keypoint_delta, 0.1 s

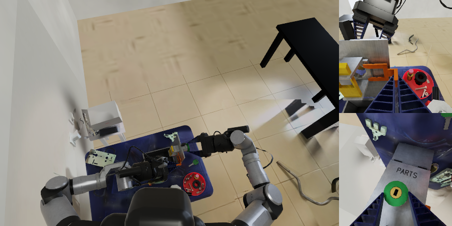R 123 1083 355, -75 65 12, 18 38 -91, 46. L 53 1076 257, 90 34 26, 28 0 -96, 7. Camera 1272, 1 89 46, 100 -1 0

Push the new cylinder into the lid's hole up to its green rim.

R497500497508517460492483541 L500500500498500506502500493
